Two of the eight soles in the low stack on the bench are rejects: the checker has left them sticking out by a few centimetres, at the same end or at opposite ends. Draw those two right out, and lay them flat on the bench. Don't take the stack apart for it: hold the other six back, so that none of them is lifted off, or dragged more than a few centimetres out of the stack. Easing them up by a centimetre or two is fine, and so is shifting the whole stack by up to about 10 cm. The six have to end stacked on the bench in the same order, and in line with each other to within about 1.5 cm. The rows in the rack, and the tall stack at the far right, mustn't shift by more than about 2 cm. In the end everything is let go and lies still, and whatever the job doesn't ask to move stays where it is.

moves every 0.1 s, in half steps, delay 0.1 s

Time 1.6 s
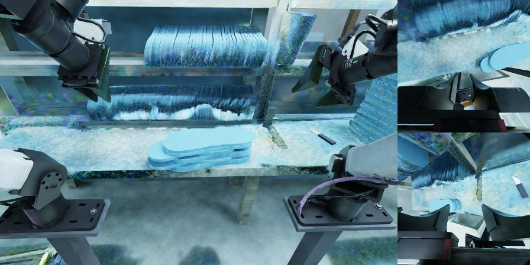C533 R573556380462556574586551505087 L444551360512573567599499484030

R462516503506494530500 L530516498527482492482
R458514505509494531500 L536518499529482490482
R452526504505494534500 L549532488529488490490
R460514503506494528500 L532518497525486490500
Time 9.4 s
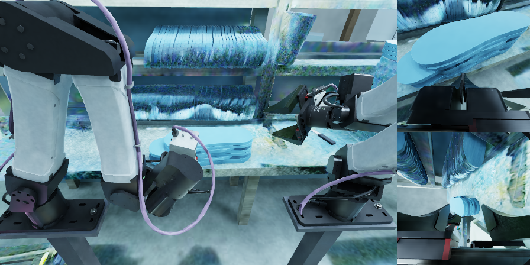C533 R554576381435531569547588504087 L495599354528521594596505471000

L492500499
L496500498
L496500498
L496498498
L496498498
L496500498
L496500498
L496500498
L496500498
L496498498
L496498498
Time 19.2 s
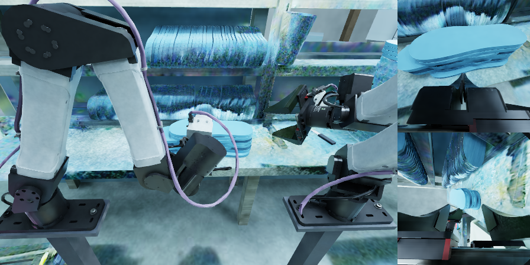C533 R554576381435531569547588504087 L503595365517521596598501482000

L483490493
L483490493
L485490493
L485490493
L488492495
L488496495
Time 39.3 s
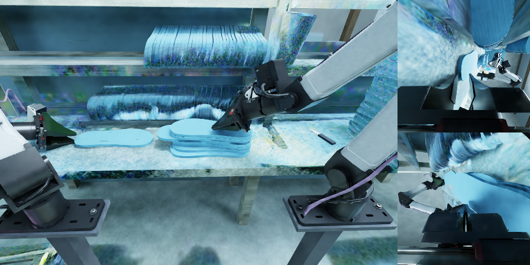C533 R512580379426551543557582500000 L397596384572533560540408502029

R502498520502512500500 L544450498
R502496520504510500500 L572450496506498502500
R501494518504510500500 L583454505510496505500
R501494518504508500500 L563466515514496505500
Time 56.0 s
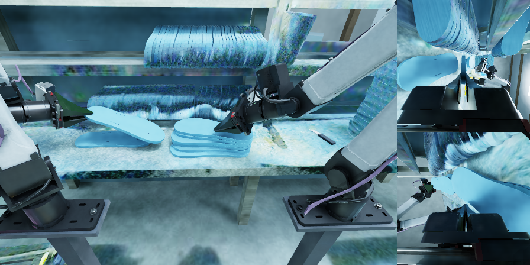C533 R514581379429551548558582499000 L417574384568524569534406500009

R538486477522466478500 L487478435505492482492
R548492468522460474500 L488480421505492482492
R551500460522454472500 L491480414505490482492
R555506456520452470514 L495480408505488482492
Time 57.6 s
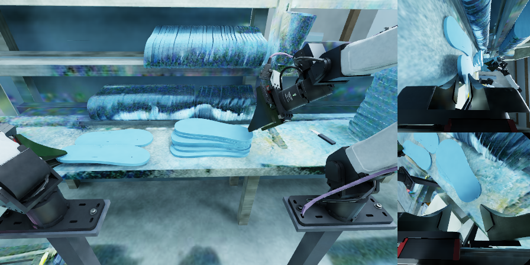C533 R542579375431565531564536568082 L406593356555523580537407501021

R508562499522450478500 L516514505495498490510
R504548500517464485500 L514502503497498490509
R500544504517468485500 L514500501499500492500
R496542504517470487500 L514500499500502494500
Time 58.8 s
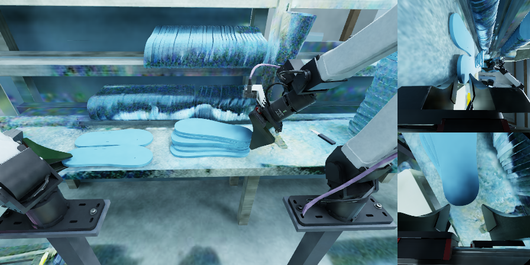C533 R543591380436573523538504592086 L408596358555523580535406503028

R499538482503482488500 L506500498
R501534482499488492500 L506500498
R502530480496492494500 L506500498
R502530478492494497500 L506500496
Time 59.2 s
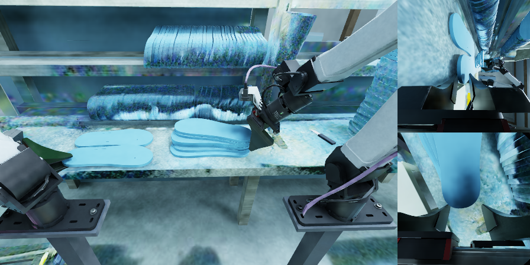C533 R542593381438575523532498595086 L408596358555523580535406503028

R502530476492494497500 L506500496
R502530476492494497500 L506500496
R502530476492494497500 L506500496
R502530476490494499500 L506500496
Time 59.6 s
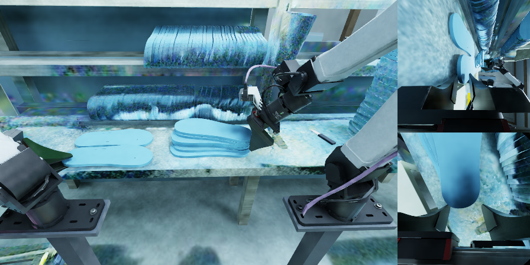C533 R542593381438575523532497595086 L408596358555523580535406503028

R502530476490494499500 L506500496
R502528476490496499500 L506500496
R500526476490496499500 L506500496
R500526476492496499500 L506500496
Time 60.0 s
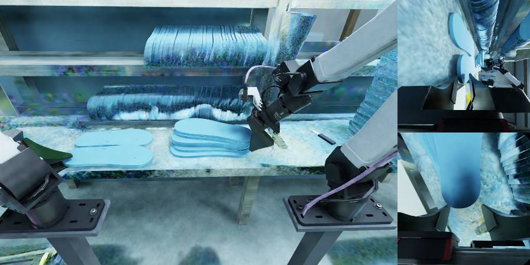C533 R542593381438575523531497595086 L408596358555523580535406503028

R500526476492496499500 L506500496
R500526476490496499500 L506500496
R502526476490496499500 L506500496
R502526474490496499500 L506500496
R502526474490496499500 L506500496
R502528474490496499500 L506500496
R502526474490496499500 L506500496
R502526474490496499500 L506500496
R502526474490496499500 L506500496
R502526474490496499500 L506500496
R502526474490496499500 L506500496
R500526476490496499500 L506500498
R499520482492496499500 L506500496
R497510490 L506500496
R497504492 L506500496
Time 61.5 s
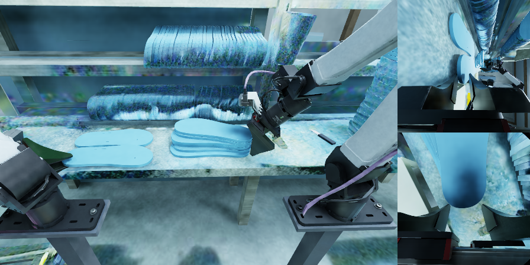C533 R543596379439577520531500595086 L408596358555523580535406503028

R495502492 L506500496
R495502492 L506500496
R497502492 L496500494
R498502494 L485500493
R498502494 L467498493
R498502494 L449494490
R497502492 L443478487505508512500
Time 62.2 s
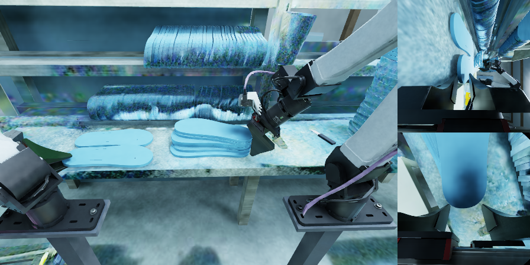C533 R543596379439577520530500595086 L407596358556522580532405504028

R498502494 L446462482512512521500
R498502494 L492446497518518527500
R498502494 L535430515520520528500
R498502494 L568428527520520524494
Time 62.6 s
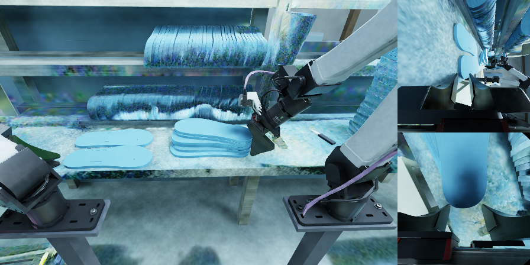C533 R543596379439577520530500595086 L400595357557525578546411495029

R498502494 L583434536520518519494
R498502494 L576452542519510517495
R498502494 L545464537515498509500
R498502494 L542466543517496511492
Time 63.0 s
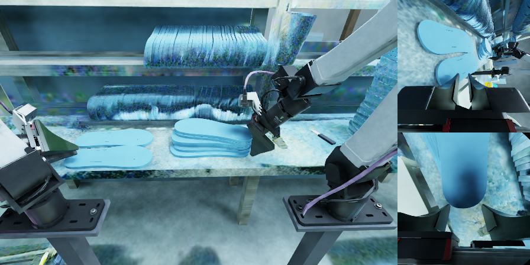C533 R543596379439577519530500595086 L415589361566529570557420479023

R498502494 L546468550519498511493
R498502494 L556468552521502510495
R500502496 L557468558523502512493
L553472564525502512493
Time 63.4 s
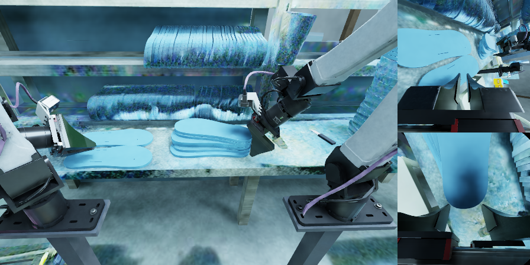C533 R542596378438576519530501595086 L426588365567532567565430470014

L549470564525502510500
L546470571525502514500
L544472575526502520500
L544474573526502522500
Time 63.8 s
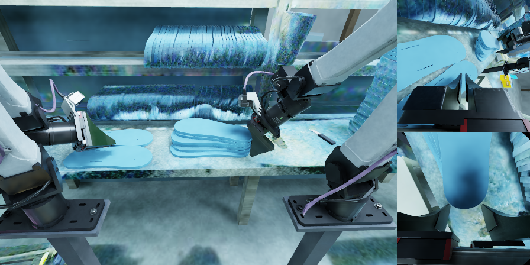C533 R542596378438576519530501596086 L439588370571532563566437458008

L544474577530500526492
L546480577530498526492
L548486570528498524500
L550492570528498524500
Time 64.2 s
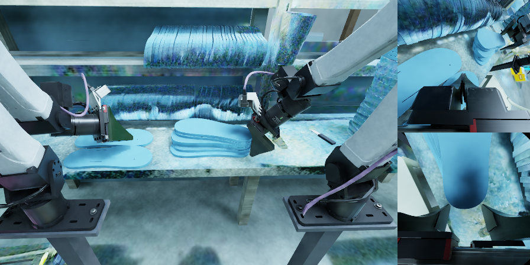C533 R542596378438576518530501596086 L450589376573535559568450446000

L550490576532500526500
L549484580534500525500
L549476590540502525500
L548474593542502525500
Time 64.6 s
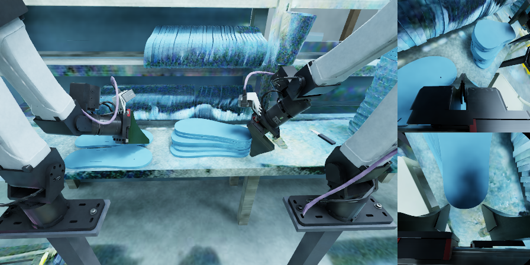C533 R542596378438576518530501596086 L461594380573541555569462438000

L545478585540502523500
L526472572533498515500
L519472567533498513500
L519472563531500512500
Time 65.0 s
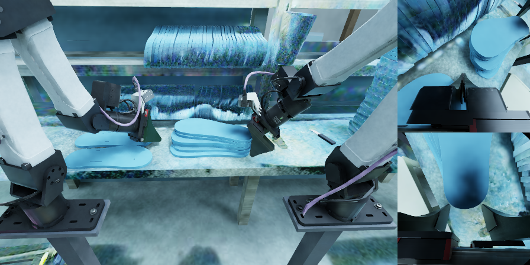C533 R542596378438576518530501596086 L469596386571544555569476431000

L525474558529502512500
L524472554527502510500
L520468553527500508500
L512468549524498504500
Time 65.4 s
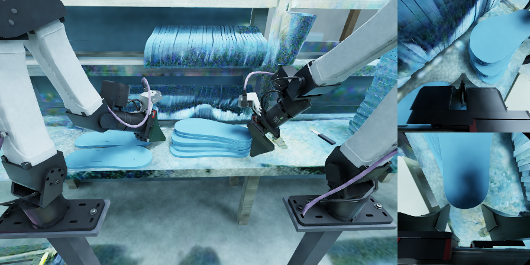C533 R542596378438576518530501596086 L472598388570546555567484428000

L512470547522500504500
L514470547522500504500
L518472545523502506500
L517474543521504506500
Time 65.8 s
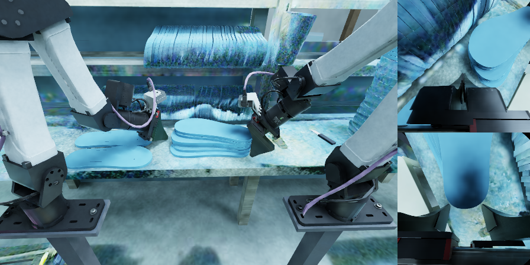C533 R542596378438576518530501596086 L474598390569546556566490426000

L511474539518502505500
L507474536516498503500
L505476532514498501500
L504476530512496499500
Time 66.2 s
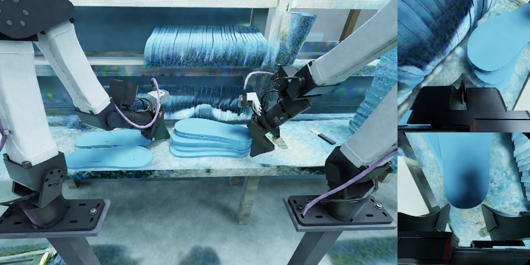C533 R542596378438576518530501596086 L475598392569546556565495424000

L504474530512496499500
L504474530510496497500
L504474530510496497500
L502474530510496497500
L502474530510496497500
L504474530510496497500
L502474530510496497500
L502474530510496497500
L502474530510496497500
L504474530510496497500
L504474530510496497500
L502478526510498497500
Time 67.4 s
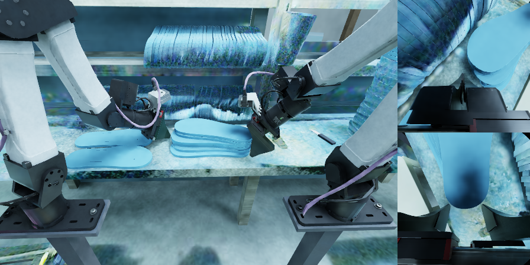C533 R542596378438576518530501596086 L475597393569546556565496424000

L502480522508498497500
L502480520508498497500
L502480522508498497500
L502480522508498497500
L502480522508498497500
L502480522508498497500
L502480520508498497500
L501482518508498499500
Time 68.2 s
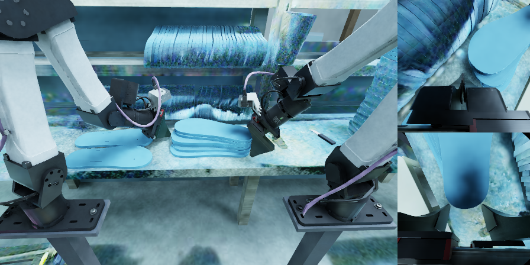C533 R542596378438576518530501596086 L476597393569545557565497424000

L501488512506498500500
L501488510
L499488510
L499488510
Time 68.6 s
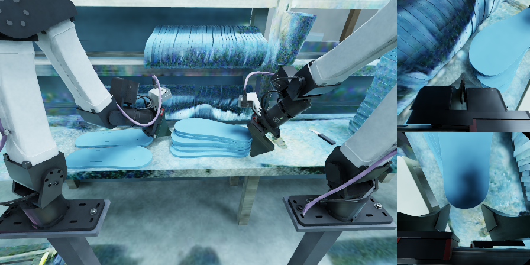C533 R542596378438576518530501596086 L476596394569545558565497424000

R489504493 L515494517
R479508486 L532500524
R473510486502500498500 L542504523
R474506498506504498500 L544502519506498498500
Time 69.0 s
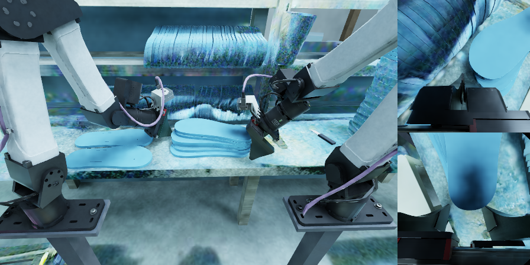C533 R541598375438577515527504596086 L478597395569545557565498424000

R479502512510508497500 L527498508504498496500
R481506512510508497500 L516500499
R485504509508506497500 L505502492
R487504507506506498500 L505502484500500496500
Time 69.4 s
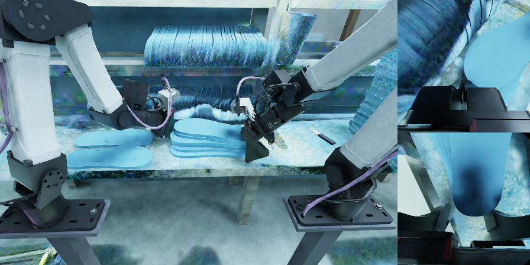C533 R538599374439578517528501596086 L482598397568544558565500424000

R488502505 L506504473
R490502505502502498500 L505506465498506494500
R490504505502502496495 L505506461498506494500
R488504505502500496495 L507506457496508494500
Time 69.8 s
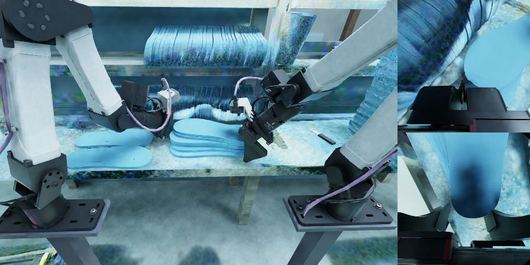C533 R537599375441578518529500596086 L481598396568542560565501424000

R491504507502500496494 L506508453496508496500
R491504507502500494500 L506508449494510496500
R491504507502500494500 L506510447492510497500
R491504507502500494500 L506510443492510497500
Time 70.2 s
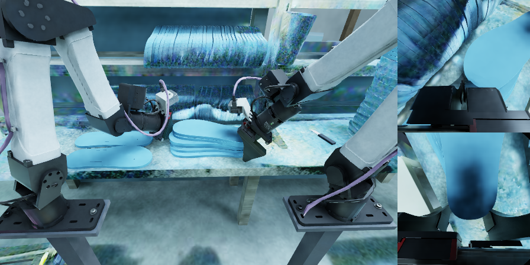C533 R537599375441579519530500595080 L481598394569541560565502424000

R493504507502500494495 L510510443492512497500
R494504504502500494500 L510508443490512497500
R494504502501500492495 L511508443490512497500
R496504502501498492500 L513508441490514497500
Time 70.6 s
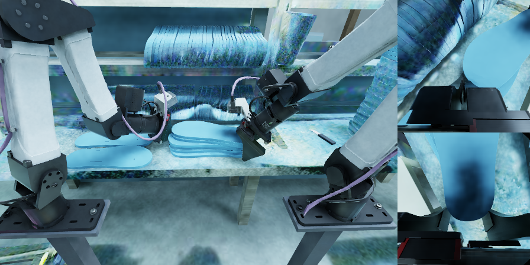C533 R536599375442579519531500595076 L481598392569540560565503424000

R496504500501498492500 L515506443490514497500
R498506500502498494500 L515506443490514495500
R498506500501498492500 L517506440490516495500
R498506498501498492500 L517504440490516495500
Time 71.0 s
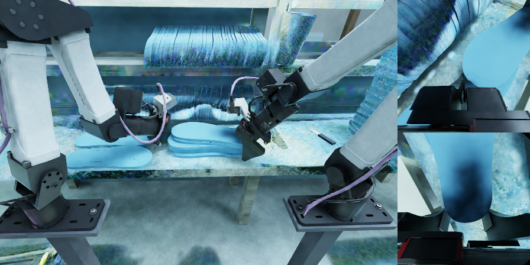C533 R536599375443580519531500595075 L481598389570540559564503423000

R500506498501498492494 L517504440490516495500
R500506496501498492494 L519502440490516495500
R500506498501498492500 L518502446490516495500
R500506498501498492500 L516504453490514495500
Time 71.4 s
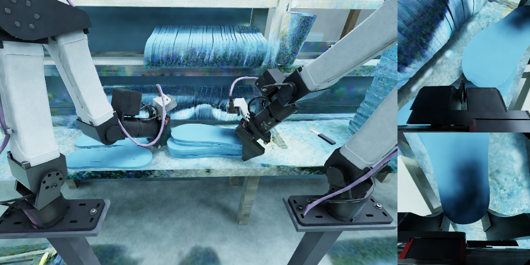C533 R536599374444580518531500595071 L481598386571540558563503422000

R500506498501498492500 L519502456490514495500
R500506498501498492500 L519502456490514495500
R500506500501498492500 L519502456490514495500
R500506498501498492500 L519502456490514495500
R500506500501498492500 L519502456490514495500
R500506498501498492500 L519504456490514495500
R500504500500498494516 L512500473490514495500
R502500502496498494516 L505498492490514495500
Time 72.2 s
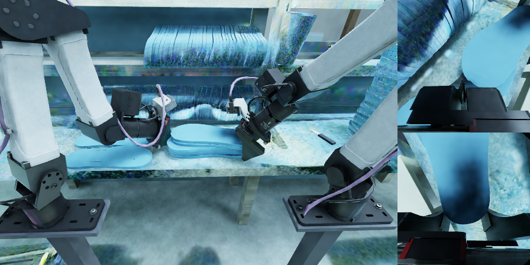C533 R536599374444581518531500595073 L481598386571540558562503422000

R506494502498498498511 L494496504490514495500
R510488503500500502500 L483494519492512495500
R510476501503500508500 L461482515496512494500
R510466501503500514500 L446470506499516492500
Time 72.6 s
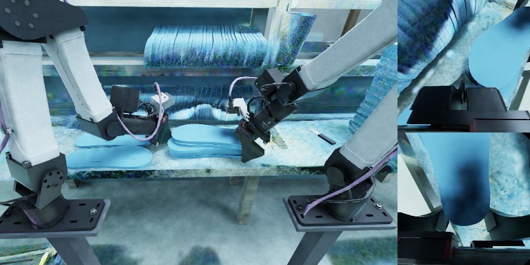C533 R536599374443581517529501596086 L479597389573540555561500420000

R508458501508500519500 L437464489501518492500
R502456502510498523500 L436456477505522490500
R496460498510498523500 L440464457505524490500
R490464499510496521500 L441480440501526492500
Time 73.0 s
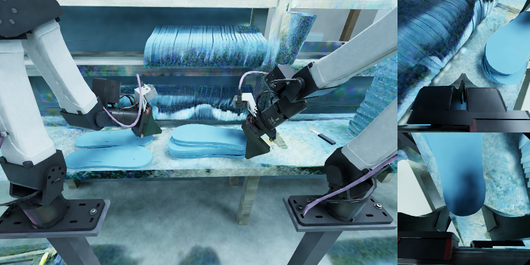C533 R538595374437576519531502595086 L466592393574536556560500420000

R488472501507496517500 L465494441497524492500
R489476507507498513500 L475496442497522492500
R487480509509500511500 L479498441497522492500
R487482511511500511500 L473496444497518492500
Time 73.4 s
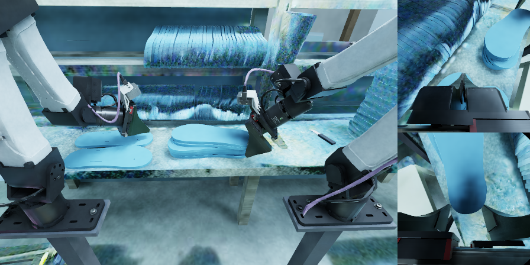C533 R537593373432571518529504596086 L458590389578534552556501417000

R489482513511500509500 L484494453497516492500
R489478517511502509500 L492496452497516492500
R489478519513502509500 L494498452495516490500
R490478521513502509500 L493496456497512490500
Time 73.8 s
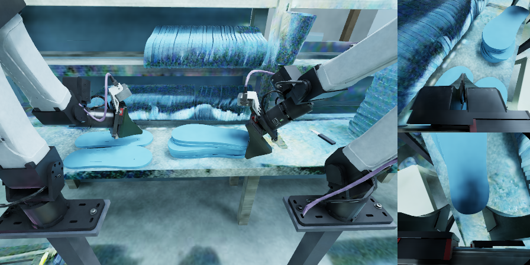C533 R537593372431570517528505596086 L453590386580533550553501415000

R489480519511502509500 L495496458497512490500
R490478521511502507500 L499494462497512492500
R491480519511502507500 L499494462497512492500
R493480519511504507500 L497494462497512490500
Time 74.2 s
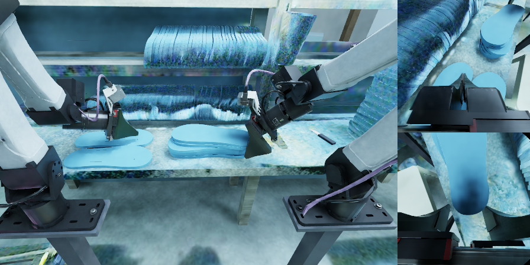C533 R536593372430569517528504596086 L451590384581532549551501414000

R493480519510504505500 L497492466499510490500
R493480519510504505500 L502490472499510490500
R493480519510504505500 L508488475499510490500
R493480519510504505500 L510488477499508490500
